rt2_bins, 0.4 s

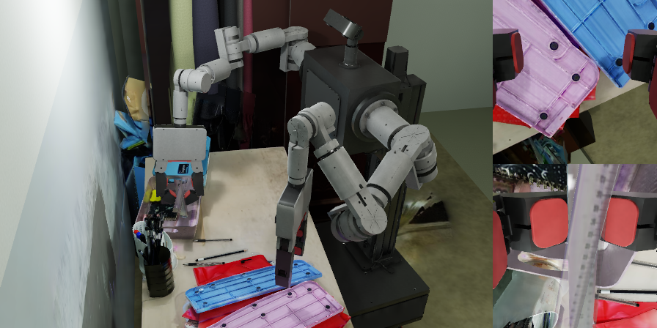R 589 -66 73, 15 23 -96, -98 19 -11, 2. L 383 431 172, 0 -1 -100, -69 -72 1, 106. Camera 874 1408 1261, -29 -77 -56, -94 35 0

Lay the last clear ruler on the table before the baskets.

0 126 132 145 129 125 126 253 128 128 128 128 128 128 0
